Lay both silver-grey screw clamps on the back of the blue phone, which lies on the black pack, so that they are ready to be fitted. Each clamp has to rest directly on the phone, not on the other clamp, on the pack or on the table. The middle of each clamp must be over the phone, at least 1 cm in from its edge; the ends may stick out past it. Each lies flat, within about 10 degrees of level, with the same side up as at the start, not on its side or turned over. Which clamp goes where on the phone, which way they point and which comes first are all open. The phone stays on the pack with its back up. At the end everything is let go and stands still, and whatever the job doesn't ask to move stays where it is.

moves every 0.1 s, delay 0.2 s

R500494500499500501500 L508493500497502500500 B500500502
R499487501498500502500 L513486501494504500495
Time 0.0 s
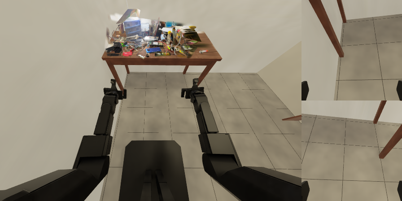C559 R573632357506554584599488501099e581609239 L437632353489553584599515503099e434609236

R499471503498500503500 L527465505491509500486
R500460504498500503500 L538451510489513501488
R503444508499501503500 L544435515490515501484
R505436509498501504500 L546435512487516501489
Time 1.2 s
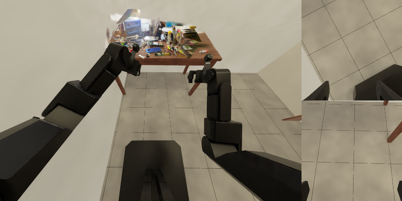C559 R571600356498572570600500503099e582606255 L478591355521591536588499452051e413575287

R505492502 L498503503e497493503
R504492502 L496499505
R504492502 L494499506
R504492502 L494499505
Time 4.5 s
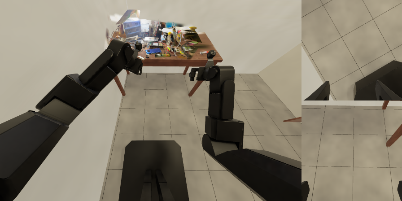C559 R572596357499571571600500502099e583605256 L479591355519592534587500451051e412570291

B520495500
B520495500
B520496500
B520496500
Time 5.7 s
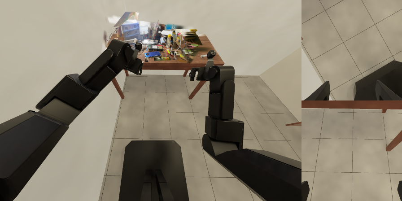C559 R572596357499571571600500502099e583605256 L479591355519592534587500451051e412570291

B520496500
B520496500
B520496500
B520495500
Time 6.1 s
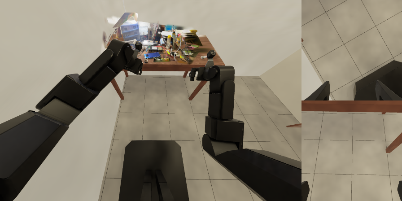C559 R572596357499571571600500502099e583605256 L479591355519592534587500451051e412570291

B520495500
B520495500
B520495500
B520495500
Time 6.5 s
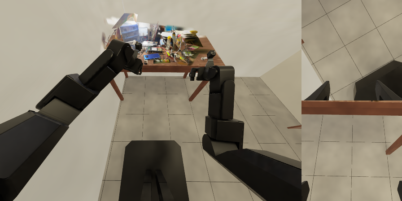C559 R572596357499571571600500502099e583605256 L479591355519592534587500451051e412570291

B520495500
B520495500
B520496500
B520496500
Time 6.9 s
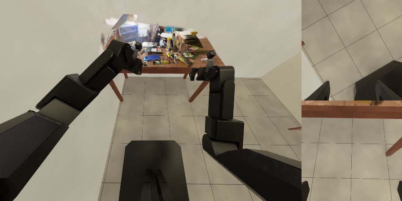C559 R572596357499571571600500502099e583605256 L479591355519592534587500451051e412570291

B520496500
B520495500
B520495500
B520495500
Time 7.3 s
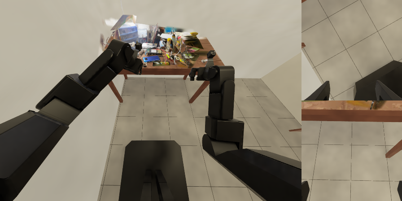C559 R572596357499571571600500502099e583605256 L479591355519592534587500451051e412570291

B521495500
B521495500
B521495500
B520496500
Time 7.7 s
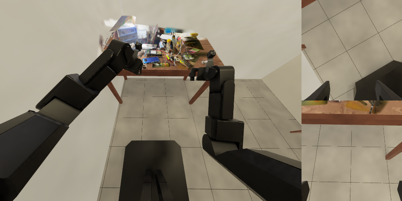C559 R572596357499571571600500502099e583605256 L479591355519592534587500451051e412570291

B520496500
B520496500
B520495500
B520495500
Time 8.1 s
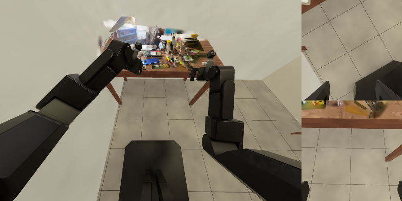C559 R572596357499571571600500502099e583605256 L479591355519592534587500451051e412570291

B520495500
B520495500
B520495500
B520495500
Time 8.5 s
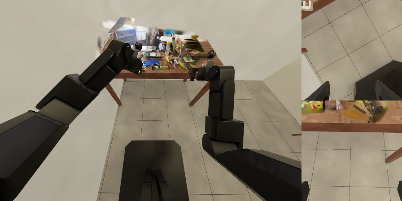C559 R572596357499571571600500502099e583605256 L479591355519592534587500451051e412570291

B520495500
B520496500
B520496500
B520496500
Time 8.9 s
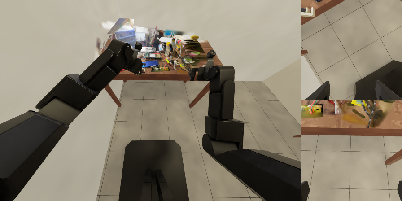C559 R572596357499571571600500502099e583605256 L479591355519592534587500451051e412570291

B520495500
B520495500
B520495500
B520495500
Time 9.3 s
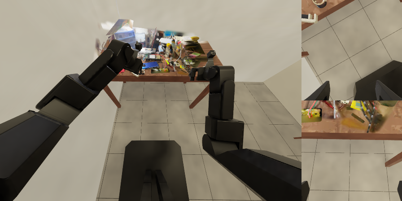C559 R572596357499571571600500502099e583605256 L479591355519592534587500451051e412570291

B521495500
B521495500
B521496500
B520496500
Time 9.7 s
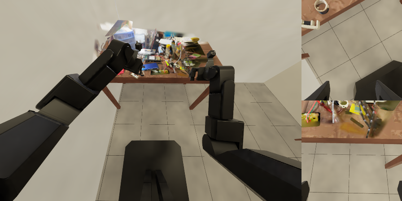C559 R572596357499571571600500502099e583605256 L479591355519592534587500451051e412570291

B520496500
B520495500
B520495500
B520495500
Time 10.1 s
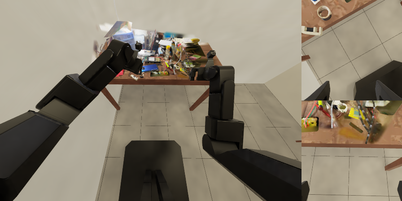C559 R572596357499571571600500502099e583605256 L479591355519592534587500451051e412570291

B520495500
B520495500
B520495500
B520495500
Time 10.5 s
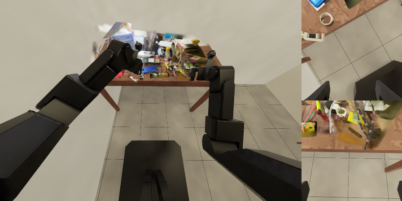C559 R572596357499571571600500502099e583605256 L479591355519592534587500451051e412570291

B520496500
B520496500
B520496500
B520495500
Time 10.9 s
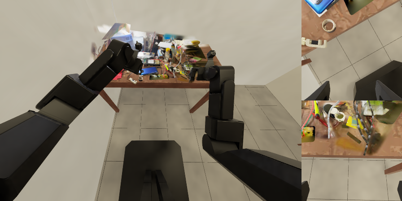C559 R572596357499571571600500502099e583605256 L479591355519592534587500451051e412570291

B520495500
B520495500
B520495500
B520495500
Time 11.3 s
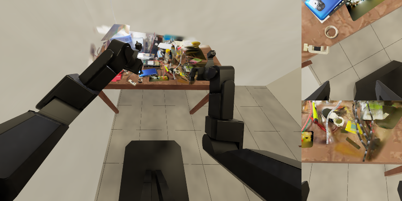C559 R572596357499571571600500502099e583605256 L479591355519592534587500451051e412570291

B521495500
B521496500
B521496500
B520496500
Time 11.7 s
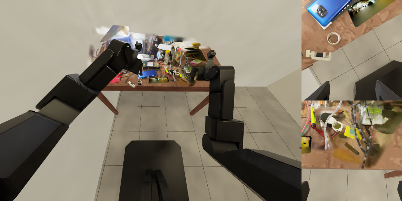C559 R572596357499571571600500502099e583605256 L479591355519592534587500451051e412570291

B520495500
B520495500
B520495500
B520495500
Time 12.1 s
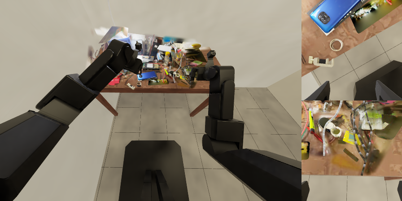C559 R572596357499571571600500502099e583605256 L479591355519592534587500451051e412570291

B520495500
B520495500
B520496500
B520496500
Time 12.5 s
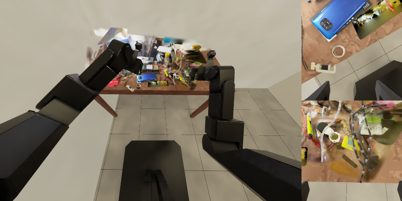C559 R572596357499571571600500502099e583605256 L479591355519592534587500451051e412570291

B520496500
B520495500
B520495500
B520495500
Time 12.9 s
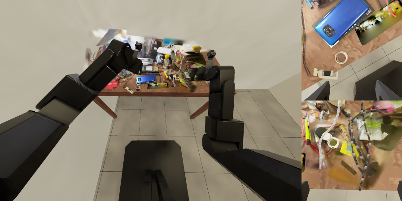C559 R572596357499571571600500502099e583605256 L479591355519592534587500451051e412570291

B520495500
B520495500
B520495500
B520495500
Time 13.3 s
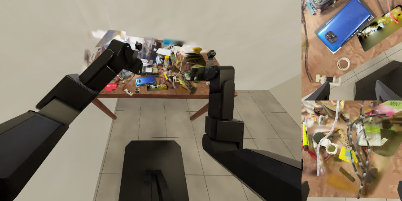C559 R572596357499571571600500502099e583605256 L479591355519592534587500451051e412570291

B521496500
B521496500
B521496500
B520495500
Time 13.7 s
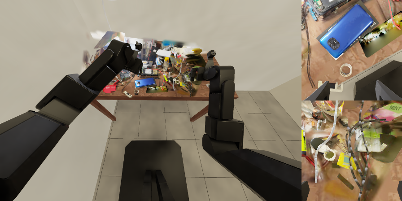C559 R572596357499571571600500502099e583605256 L479591355519592534587500451051e412570291

B520495500
B520495500
B520495500
B520495500
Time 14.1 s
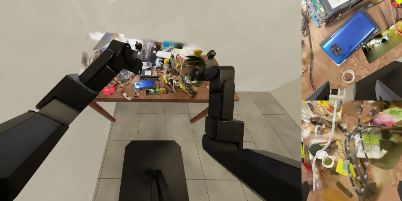C559 R572596357499571571600500502099e583605256 L479591355519592534587500451051e412570291

B520495500
B515496500
B510497500
B506498500
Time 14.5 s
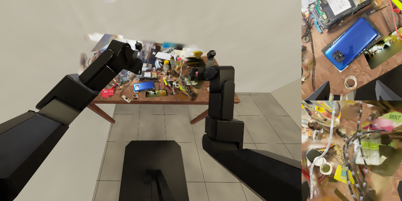C559 R572596357499571571600500502099e583605256 L479591355519592534587500451051e412570291

hold
hold
hold
hold
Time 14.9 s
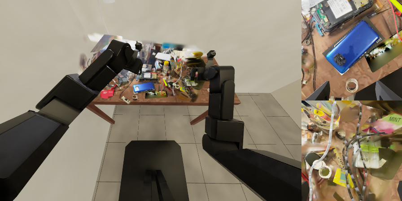C559 R572596357499571571600500502099e583605256 L479591355519592534587500451051e412570291

L497503497499496500500
L495505493499491500500
L492511486499483500500
L491516477499480500500e491493498
L489520471498477500500
L487518471499473501500
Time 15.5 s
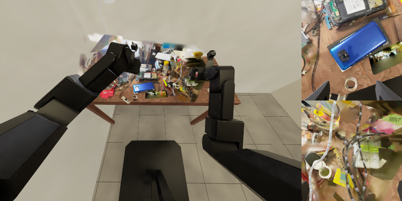C559 R572596357499571571600500502099e583605256 L476592355514592536594499467051e411569291

L489517471499472501500e500472519
L489512474500473502500
L486529479500475500500
L494526487500487500500
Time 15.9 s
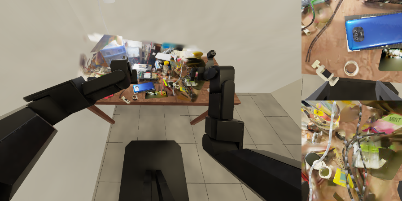C559 R572596357499571571600500502099e583605256 L469602343498594535599498511051e409564293

Re498495488 L501522487495495499500
Re498493488 L506500498498498500500e508498499
R501502497497501501500e498491487 L506487505e507491502
R502502497497501500500e499490487 L506488503
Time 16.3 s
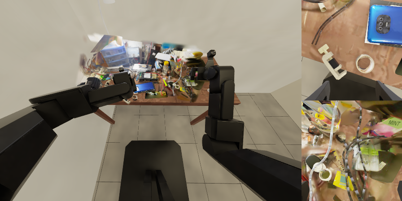C559 R572596358498569573600499503099e583605256 L464613336488594533594500533051e410567292

R502502498e499490489 L506488501
R501504496497501501500e499490489 L506490499e505491500
R501505496497501501500e499490490 L506490499
R499504498e498490490 L505490500
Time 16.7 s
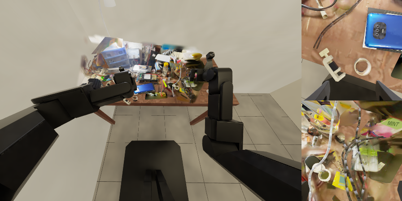C559 R573598358499569572600499502099e583605255 L464613337488593534594500534051e411567292

R499507496497500500500e499490493 L506486499e503488502
R499503496e498491487 L498514491499489496500e509523477
R500501496 L498516493500489497500e510524476
R499502497e498491488 L502520485494493498500
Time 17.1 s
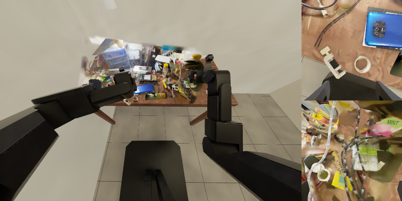C559 R573601358499569572600500502099e583606254 L464613337488594533594500534051e411568292

R498505497497500501500e497491488 L504497499499498501500
R498506496496500501500e497491488 L506491503
R498504496497500501500e497491488 L506493501499498500500
R498504497e497491488 L506493499
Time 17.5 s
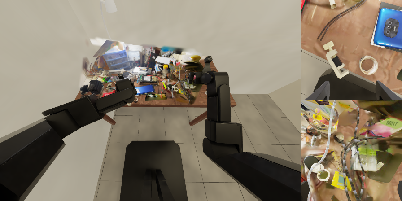C559 R573604358499569572600499502099e583606253 L462622335485594532590499544051e413578285

R498505496e497491489 L505492499
R498505496e497490490 L505491499
R497505496e497490491 L505490499
R497506496 L505490498
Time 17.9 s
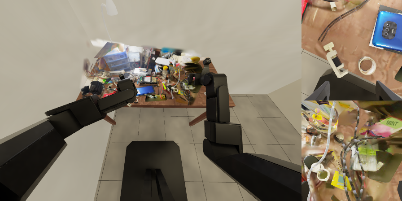C559 R574606358499569572600499502099e583606252 L463623335484593532589500545051e415578286

R497506496 L505487499
R497505496 L498517492499487499500
R497506495497501501500 L498517492499487499500
R497505495497500501500 L505517483493492497500
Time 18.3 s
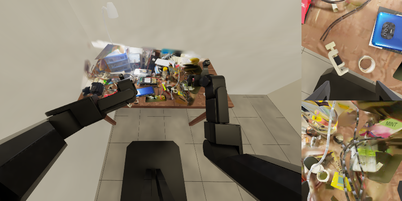C559 R574609358499569572600499502099e583606251 L463623335484594531589500545051e415579285

R496504496 L503490498
R496504496 L502482504
R496503496 L503483503
R496504495 L503483503
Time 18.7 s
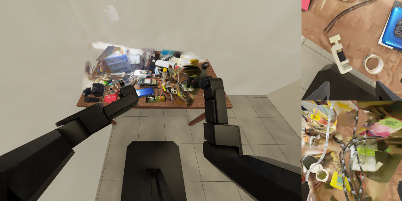C559 R574613358500569572600499502099e583607250 L462632332481594528584500555051e419588278

R496505495 L496509496500486499500
R495506495497500501500 L496509496500486499500
R495505497 L505515486493492496500
R495507496 L503498495
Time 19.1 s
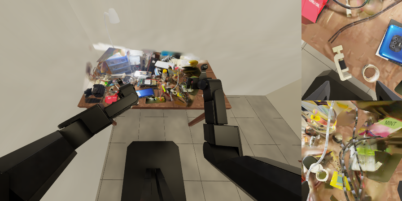C559 R574615358499569572600499502099e583607249 L459632334478592531579498562051e421590277

R495508495 L503487501
R495508495 L498502500500491499500
R495508495497500501500 L494517500499482499500
R494507496 L497528495496482498500
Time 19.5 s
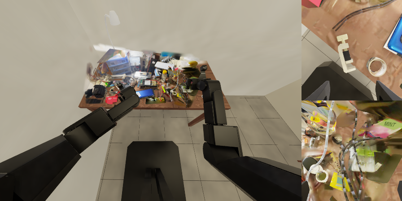C559 R575617358500569572600499501099e583607248 L459636332477594527575500566051e425594273

R494508496 L499528493495488499500
R494508496 L498515497498493499500e520510485
R495508496 L501507497498497498500e514506488
R495508496 L505506494498499497500
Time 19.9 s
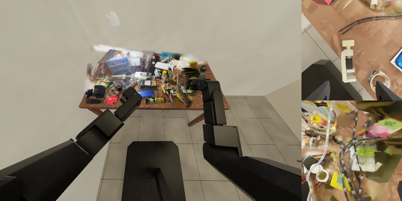C559 R575617358500569572600499501099e583607248 L457643333472593522562500578051e433600268

R496507496 L503505495
R498505498 L503504496
R498503499 L504503496
R498502500 L504503496
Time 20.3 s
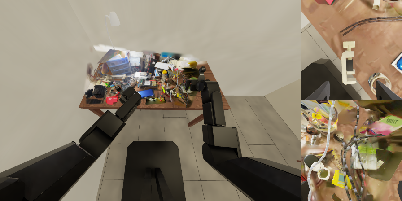C559 R574619357499570571600500501099e582607248 L456644333473594521561500579051e435602266

R498503500 L504503496
R499502500 L504503496
R499502500 L504503496
R499502500 L504503496
R499502500 L504502498
R499502500 L503500499
R499501500
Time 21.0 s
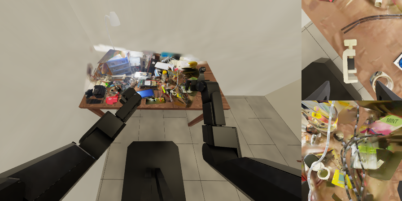C559 R574619357499570571600500501099e582608248 L457644332473594521561500579051e436602266

hold
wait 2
L499505500
L497511500
L496521498499498500500
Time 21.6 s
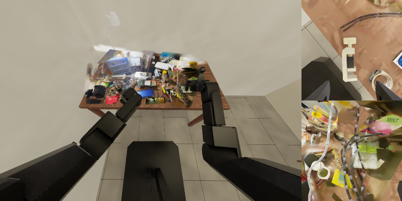C559 R573619357499570571600500501099e582608248 L457644332474594521561500579051e436602265

L495528497e529514477
L494531498e529513479
L495533496497497498500
L491526499
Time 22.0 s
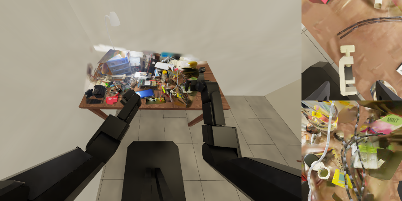C559 R573619357499570571600500501099e582608248 L455650334472593523562499578051e442605260

L491520499
L495515499
L498512499
L499507500
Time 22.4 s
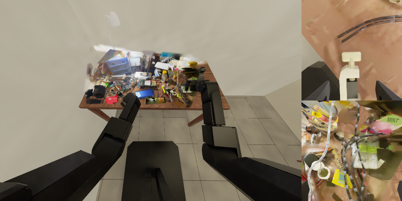C559 R573619357499570571600500501099e582608248 L453660334473594522561499580051e448608257

L499503500
L500501501500500500460
L500500501500500500460
L500501500500499500463
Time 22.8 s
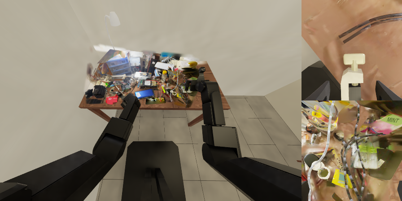C559 R573619357499570571600500501099e582608248 L453662334473594521560500580044e448608257

L500501500500499500479
L501501500500500499479
L501501500499500499479
L499494500
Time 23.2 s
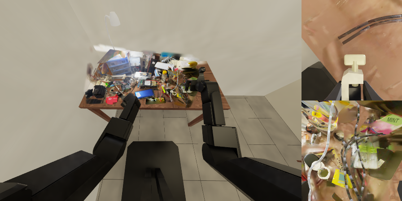C559 R573619357499570571600500501099e582608248 L452662334472594521560499580022e449608257

L499487500
L498474503
L496461507503501502490
L493457510504502503490
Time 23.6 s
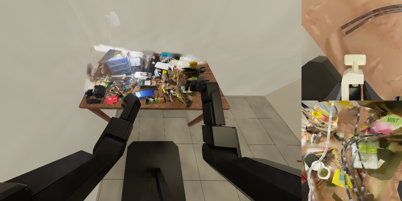C559 R573619357499570571600500501099e582608248 L454661332475595517559501581022e448607257

L494457513505502502490
L496464515505502502490e496497506
L496473513505502502490e507501500
L502488505502499497490
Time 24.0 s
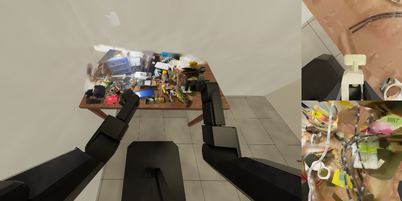C559 R573619357499570571600500501099e582608248 L453648331473595517560503580022e441606260

L504494503
L500496502
L500496502
L500496502
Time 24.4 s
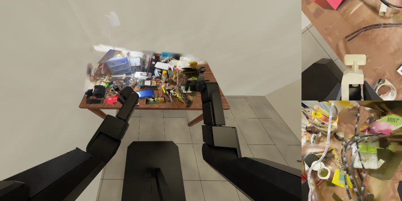C559 R573619357499570571600500501099e582608248 L453644333473594519560501580022e442606260

L500496502
L500497502
L500497502
L500497502
L500498502
L500497502
L500498501
L500498502
L500498501
L500497501
L501498502
L500498502
L500498501
L500498501
L500498501
L500498502
L500498502
L500498501
L500498501
L500498501
L508493507500502500490
L515487512501505500490
L530479525501512500490e520496517
L543472537502518500490e526492526
L558482544502523497490
